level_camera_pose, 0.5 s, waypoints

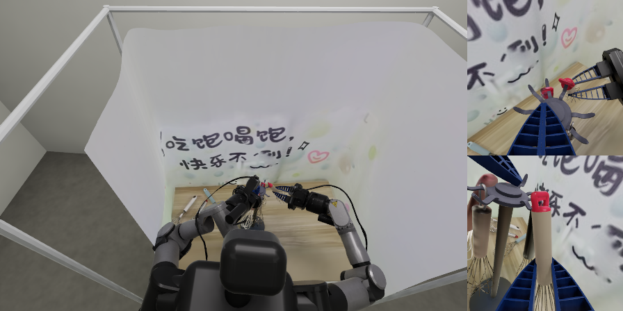R 225 1005 585, -80 32 51, 40 -35 85, 17. L 126 937 556, 54 44 72, 80 0 -60, 0. Camera 1350, 2 78 62, 100 -2 0
R556751396420532551540465585017 L531734389554544572580500440000

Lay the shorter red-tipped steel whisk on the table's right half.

R561746399420532551540464585000 L531735389553545572580500441000
